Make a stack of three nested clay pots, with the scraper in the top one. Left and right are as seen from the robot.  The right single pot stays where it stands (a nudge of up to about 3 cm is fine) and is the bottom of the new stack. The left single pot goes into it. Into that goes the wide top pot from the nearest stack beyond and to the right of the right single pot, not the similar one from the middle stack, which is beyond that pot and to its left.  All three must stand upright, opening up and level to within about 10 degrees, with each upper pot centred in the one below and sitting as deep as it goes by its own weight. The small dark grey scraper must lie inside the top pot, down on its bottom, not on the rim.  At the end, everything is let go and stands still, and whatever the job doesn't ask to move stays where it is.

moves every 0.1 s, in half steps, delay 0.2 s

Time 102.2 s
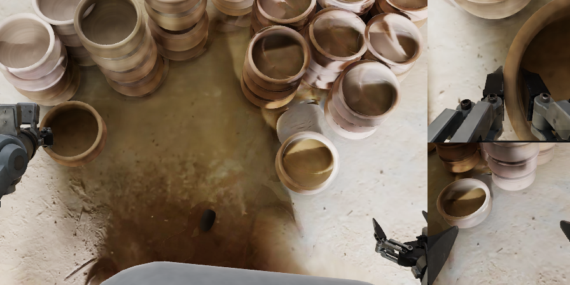C573 R593745290487560579599503514101e600651154 L405774346497587550600504500015e384670230

L502496504
L502496504
L502496504
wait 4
L526496499500504500490
L552492499500508500490
L574488499500512498490
L578488498500512500490e492490521
L576486498502512500490e489486527
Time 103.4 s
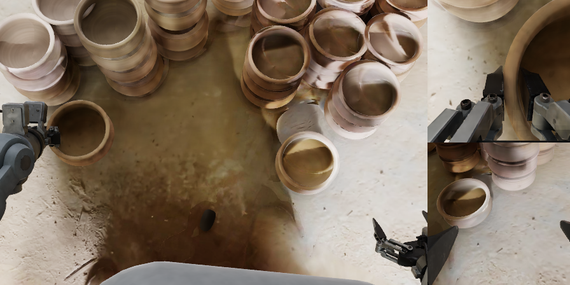C573 R593745290487560579599503514101e600651154 L413773346500587550600503496015e384670231

L552490499500510500490
L550492497500508500490
L558490500500508502490
L582488498500512500490e501500530
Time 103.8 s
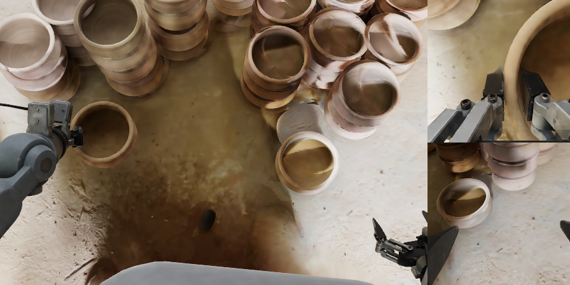C573 R593745290487560579599503514101e600651154 L426770346503587550599503489015e384670235

L556490498500508500490e491486533
L548490501500508502490
L556492498500510502490
L580488496502512498490
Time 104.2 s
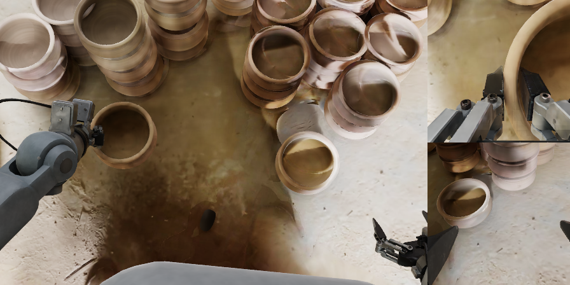C573 R593745290487560579599503514101e600651154 L438769346505587549599503483015e385671239

L554492497500508500490e501496530
L552492499500506500490e500492538
L559490502500510502490
L578488498500512500490
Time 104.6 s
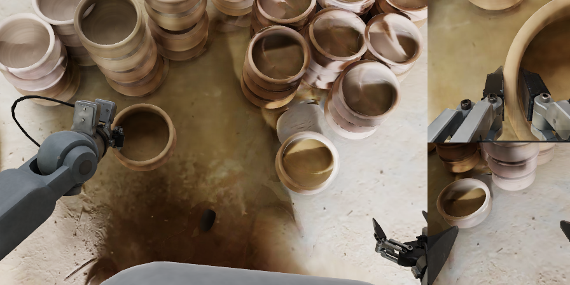C573 R593745290487560579599503514101e600651154 L450767345508587549597503478015e387673243

L556492498500508500490
L552494499502508500490e508498535
L558494500502510502490e509496545
L574492497500512502490
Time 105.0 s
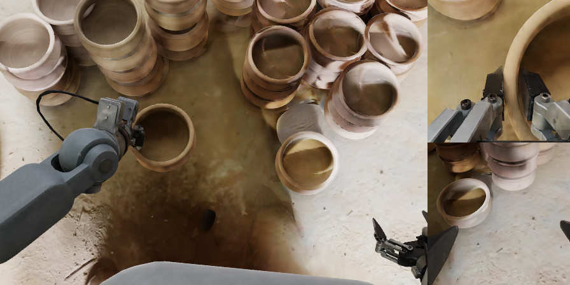C573 R593745290487560579599503514101e600651154 L462766345512586549596503472015e390674249

L552492499500508500490
L556494498500508498490e514500535
L560496498500510502490e517498545
L574494499500512502490
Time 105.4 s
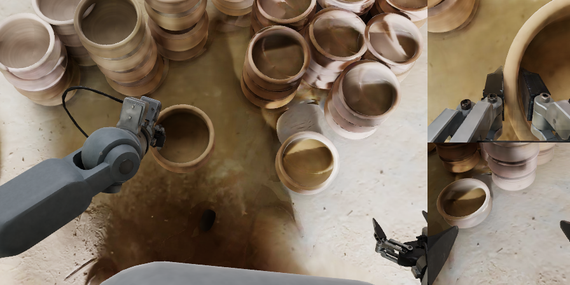C573 R593745290487560579599503514101e600651154 L474764344515586548594502466015e394675255

L550496499500508500490
L548498499500508500490
L556500500500510502490e523496548
L578496498500512500490e530496559
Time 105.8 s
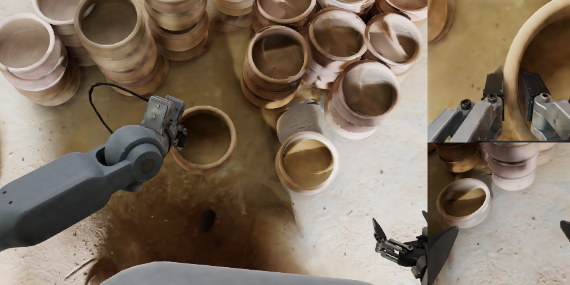C573 R593745290487560579599503514101e600651154 L486763344518587547592502460015e398676263

L548496501502510502490
L546500501500508502490
L558502498500510502490e532498543
L576498498500514500490e540494554
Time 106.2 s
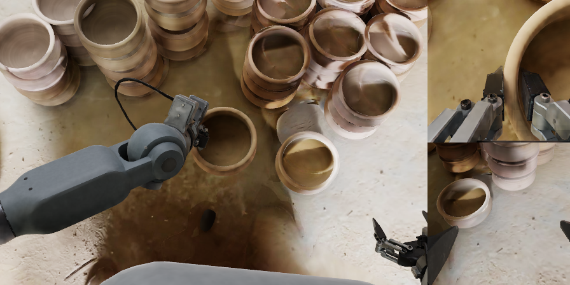C573 R593745290487560579599503514101e600651154 L496763343520587546589503455015e402676269

L546498501502510502490
L544502502502508502490
L558504500500510502490e539494544
L576500498500512502490e548490555
